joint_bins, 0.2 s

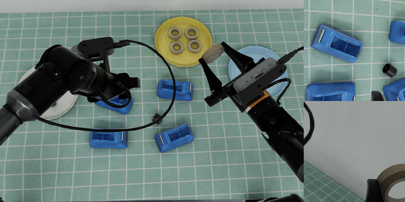R joints 13 63 -27 -32 -33 7, 311 -158 289, 86 52 -1, 49 -82 30, 50. L joints -37 86 -76 -7 60 -36, 272 56 205, 23 -25 -94, -1 -97 26, 43. Camera -1 0 858, 35 -3 -93, -3 -100 3

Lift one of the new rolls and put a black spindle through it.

124 126 127 123 131 133 113 129 133 127 124 128 116 111
